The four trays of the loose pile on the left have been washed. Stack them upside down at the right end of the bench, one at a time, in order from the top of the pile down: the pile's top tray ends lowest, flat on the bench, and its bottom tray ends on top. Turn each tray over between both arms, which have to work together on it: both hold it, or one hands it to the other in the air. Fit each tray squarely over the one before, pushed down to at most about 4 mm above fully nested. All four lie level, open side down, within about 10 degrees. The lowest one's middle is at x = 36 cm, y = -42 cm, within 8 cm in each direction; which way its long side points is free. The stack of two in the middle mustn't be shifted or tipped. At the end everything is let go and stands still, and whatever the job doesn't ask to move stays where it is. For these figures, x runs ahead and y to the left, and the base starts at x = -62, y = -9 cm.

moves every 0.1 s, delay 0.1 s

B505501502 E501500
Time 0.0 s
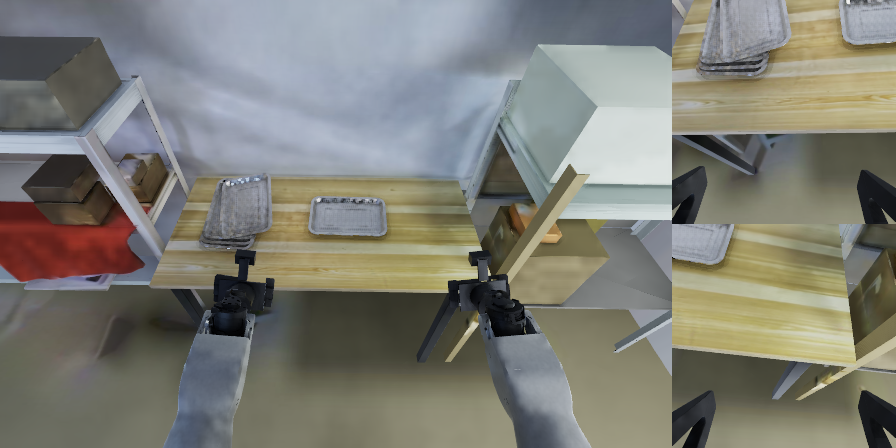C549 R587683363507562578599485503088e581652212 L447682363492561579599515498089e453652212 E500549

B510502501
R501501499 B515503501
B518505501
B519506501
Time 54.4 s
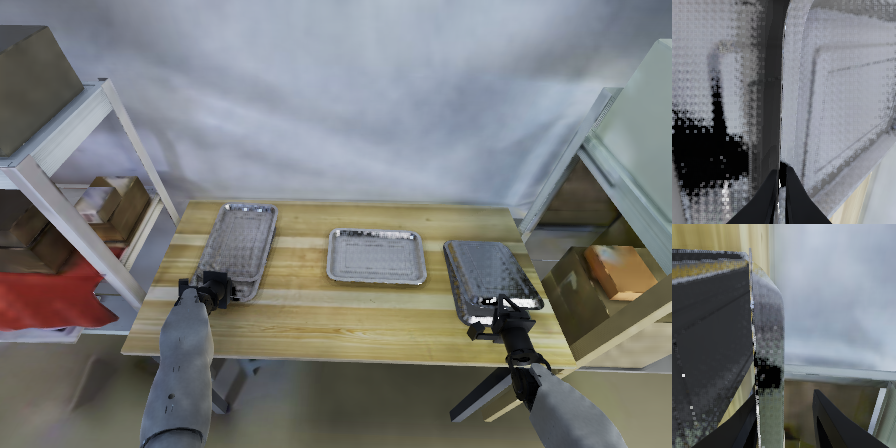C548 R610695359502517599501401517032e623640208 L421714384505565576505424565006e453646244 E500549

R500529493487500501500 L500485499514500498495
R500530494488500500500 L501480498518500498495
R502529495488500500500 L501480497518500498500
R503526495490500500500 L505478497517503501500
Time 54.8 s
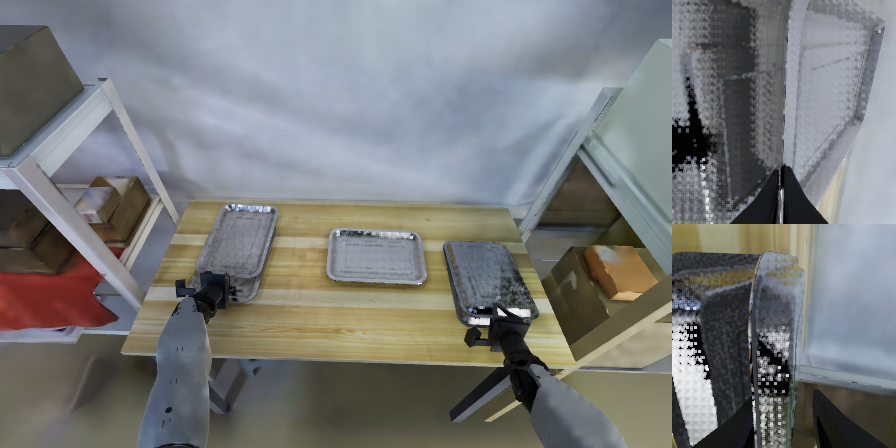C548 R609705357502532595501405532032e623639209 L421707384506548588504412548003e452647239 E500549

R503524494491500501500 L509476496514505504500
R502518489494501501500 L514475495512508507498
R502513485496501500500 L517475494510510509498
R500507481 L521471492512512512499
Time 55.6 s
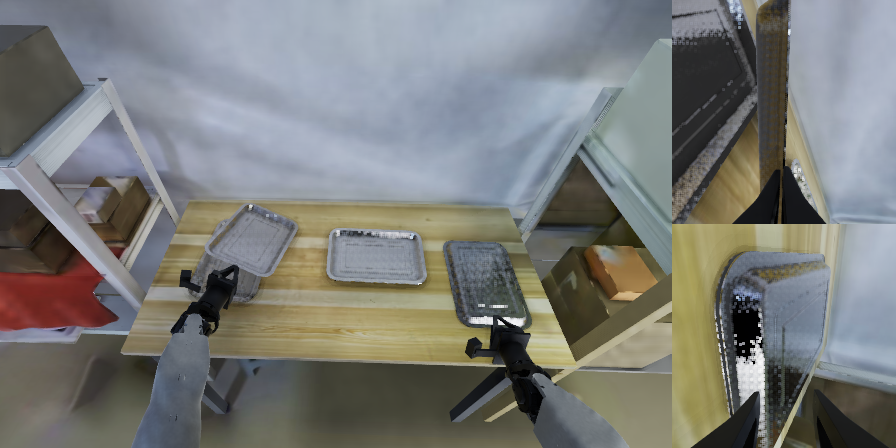C548 R608706350502537593501407537032e627637204 L435687378522520595535407511002e447650224 E500549

R485458485495494511500 L530465486521513513499
R479445489495492514500 L531465486522513512499
R477441491494491515500 L533467485522513511500
R473441492493491515500 L535474483521513509500
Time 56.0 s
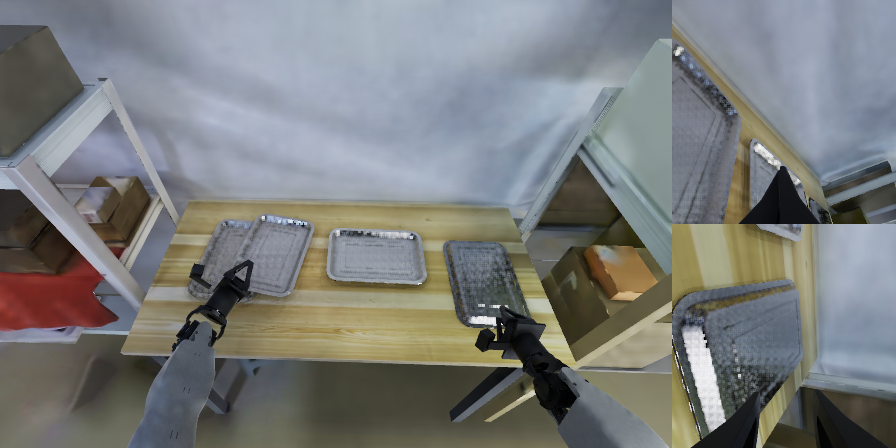C548 R602681347487541590516411543032e636630197 L451671372541494591551419471000e441649218 E500549

R472443491492491514500 L536478482522512508500
R500500500500500500500 L500500500500500500500
R500500500500500500500 L500500500500500500500
R499513493493500503500 L503495497505502501500
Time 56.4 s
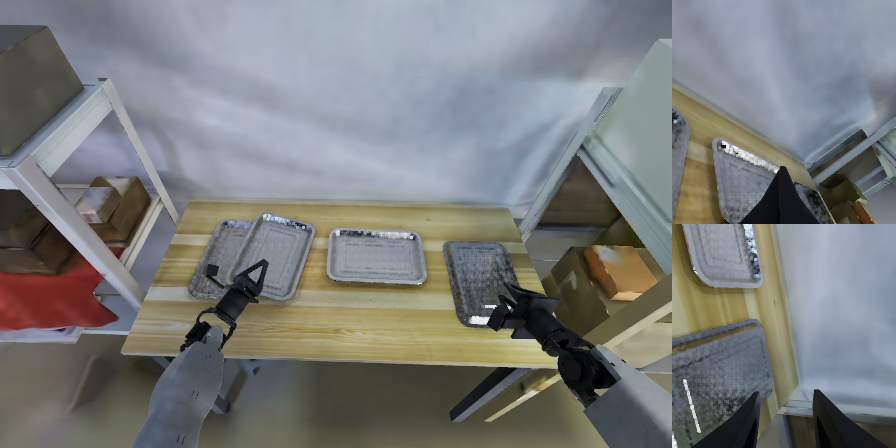C548 R600670348482543589521414546032e642625197 L456667370547485587552425459000e439649217 E500549

R489496494497497504500 L509496496505503502500
L502501500
R502509497
R501509496
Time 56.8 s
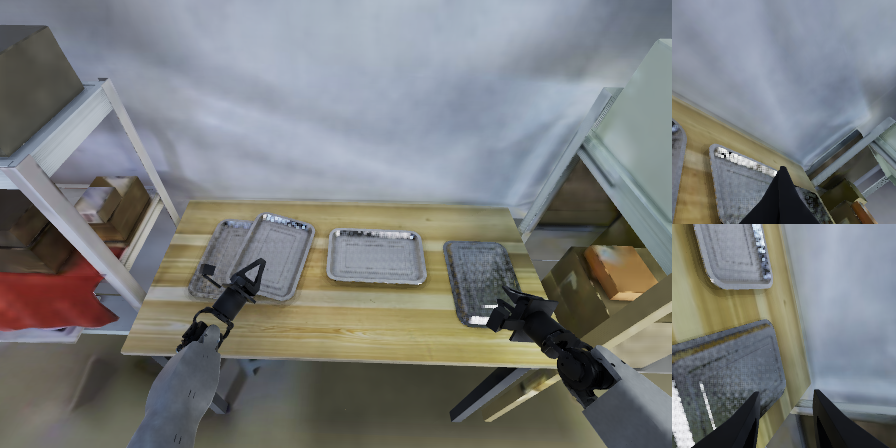C548 R596666347478541588523414546032e641626197 L458665368550482585553428454000e438648217 E500549

R500509496
R500507497
R500505498
R500504498
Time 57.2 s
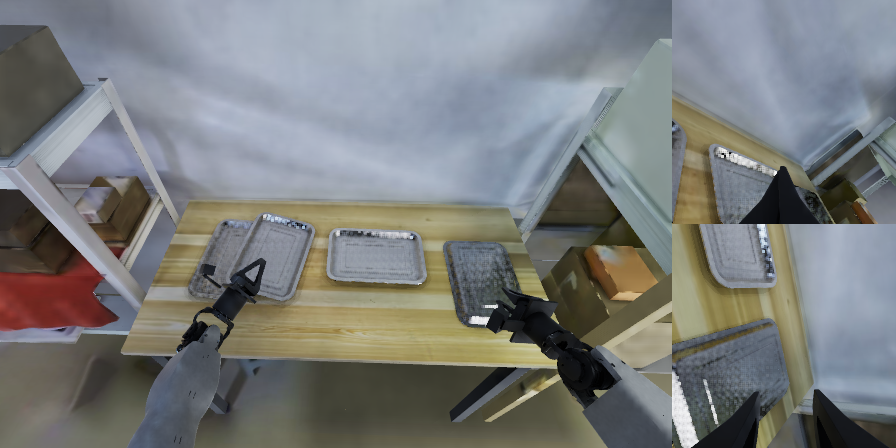C548 R596667347478543588523415547032e642625197 L458665368550482585552428454000e439648216 E500549

R500503499
R500503499
R500503499
R500503499
R496500496499499500500 L495513493489496498524
R492497493497497501500 L490524486479491496524
R481471495494494508500 L490533479474489493519
R472446498493493513500 L493541479473488492500
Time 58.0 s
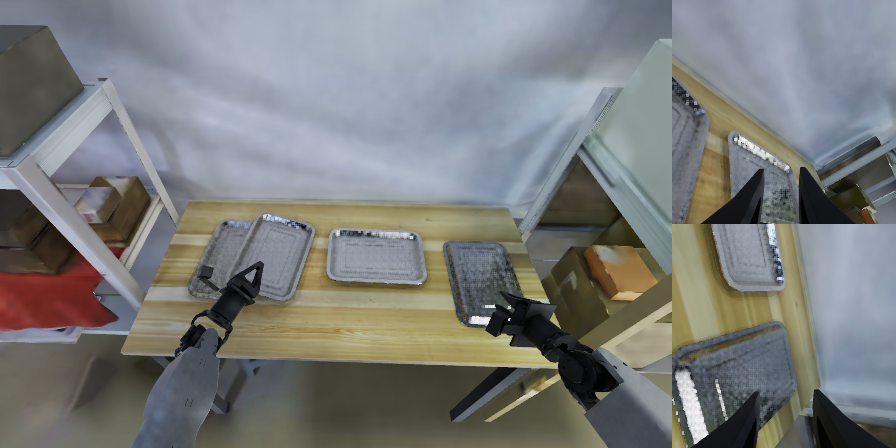C548 R594667344474547584523418553032e643624197 L455670366542498591554420473022e441649211 E500549

R468429504494493514500 L495541484474487491500
R466428505494493514500 L497538489476485490500
R464433505492492513500 L498540493477484489500
R463434506491492513500 L500541496478483488500
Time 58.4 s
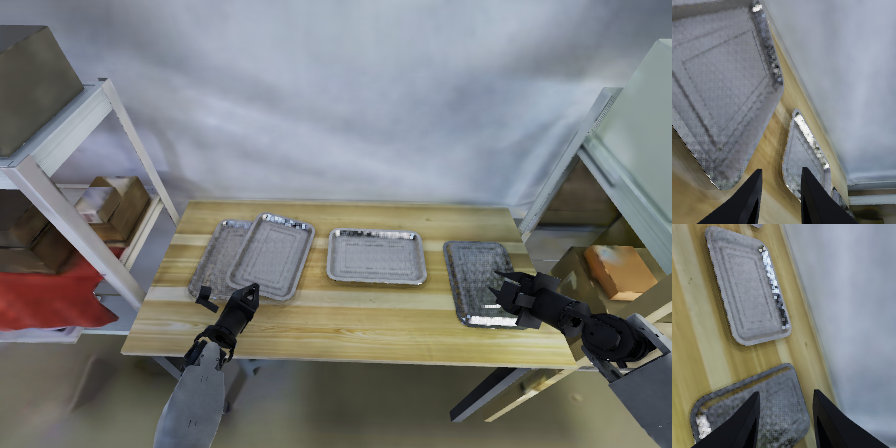C548 R580641343454552572533435568032e646622204 L450689360521532592543412521023e453651205 E500549

R466437509491494511500 L501541499480484488500e544505513
R477455508496496507500 L503523502490491493500
R478461507496497506500 L504522503491491493500
R480473502494497505500 L499516502493494496500
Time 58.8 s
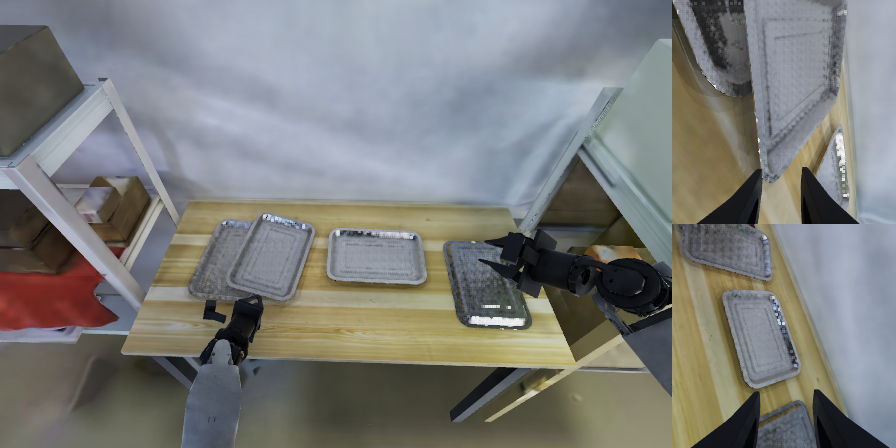C548 R569623345443554563536447577032e646622217 L451701360512549586527415545023e466652209 E500549

R478468506494497506500 L499513509497496498500
R480466507496497505500 L504505509e490502507
R469456507492495507500 L501508512e487502511
R461451508488494508500 L497506508
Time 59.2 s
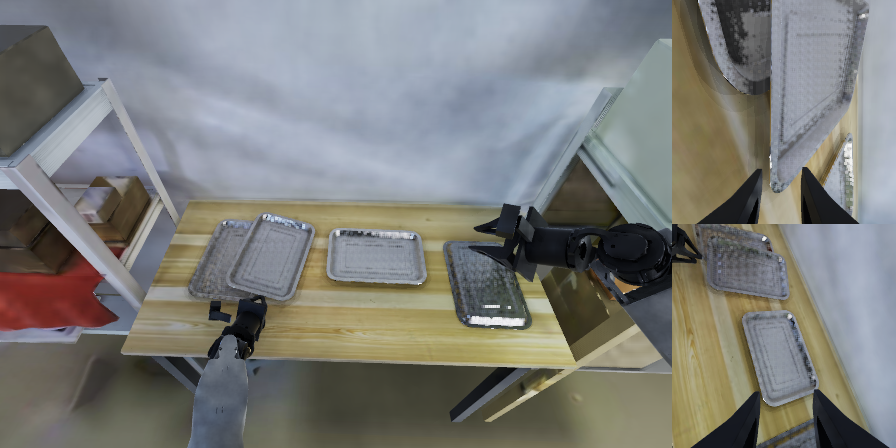C548 R561613345437556554535459584032e645622229 L453704362510551585523415548023e467652212 E500549

R454444510486494509500e479499571 L493505504
R459460514491496507500e478501559 L497501501
R463477515494497505500e479503546 L498502501
R474488512497498503500e484504529 L498502501e493502500
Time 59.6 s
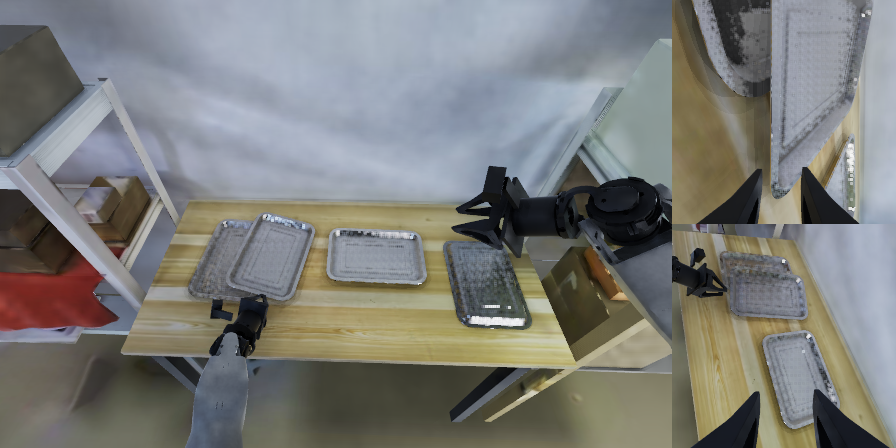C548 R549603348431558544533471590032e640622242 L452705363510551585524416548023e465652213 E500549

R490493507 L498502500e493502500
R500497502 L497502500
L500502500
L501502500
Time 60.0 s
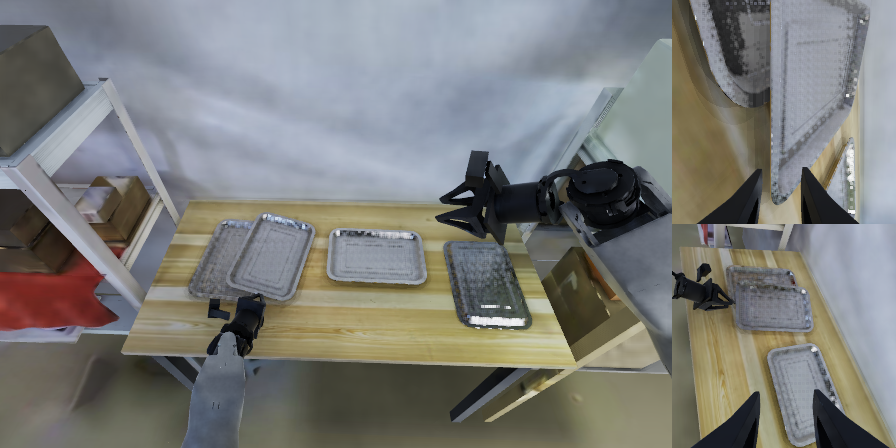C548 R546601349430557543533472590032e637623248 L450705364509551585524416548023e463652213 E500549

L501502500
L501502500
L500502500
L500502500
L500502500
L501502500
L501502500
L500502500
L499502500
hold
L500502500
R500502500
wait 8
L500507505500501499500
L501512511501502498500
L502513516
L502510517
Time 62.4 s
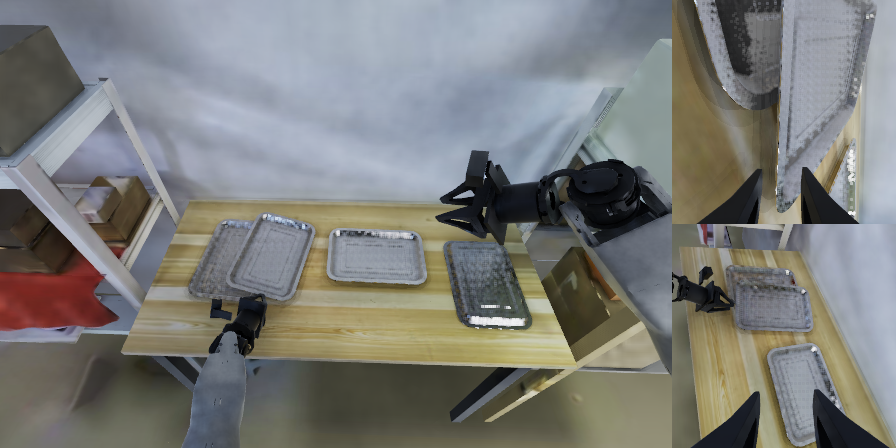C548 R546601349430557543533472590032e637623248 L450709366511551586522415548023e463652216 E500549

L503507516
L503506514
L501505512
L501505510
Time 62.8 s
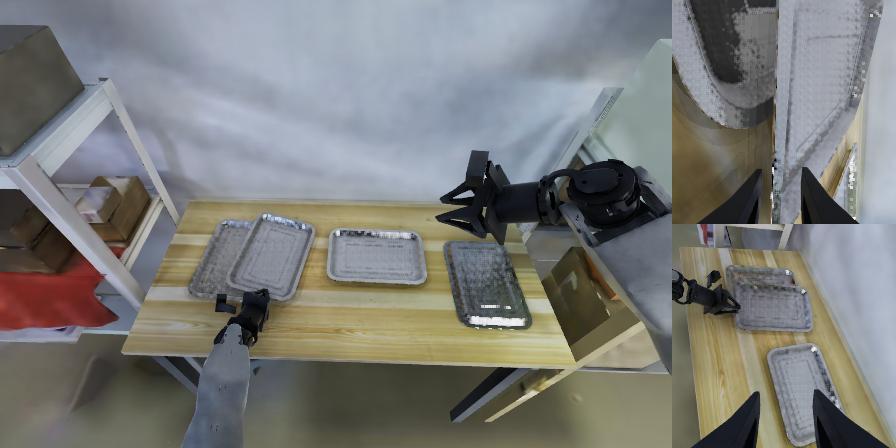C548 R546601349430557543533472590032e637623248 L452711372512550586522415547023e462651222 E500549

L501504508
L501504507
L500503504500500501477
L500502502500500501477
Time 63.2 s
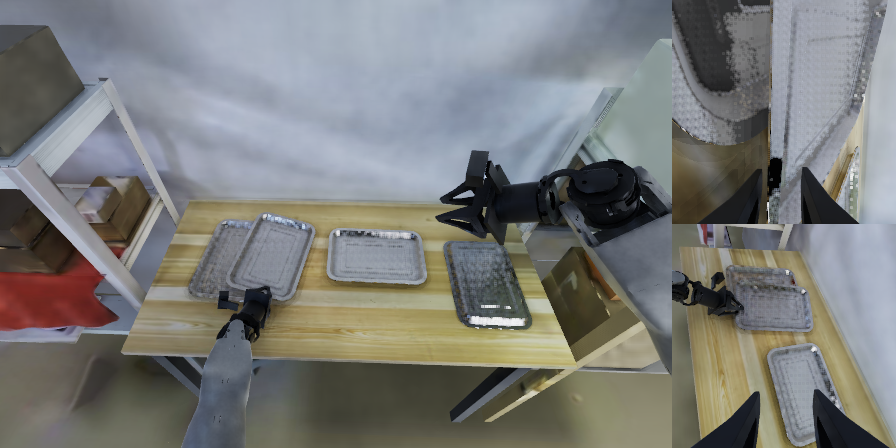C548 R546601349430557543533472590032e637623248 L452712374512550586522415547011e462651225 E500549

L500500501500501501489
L500500501500500501495
L500500501500500501495
L500500501501500500495
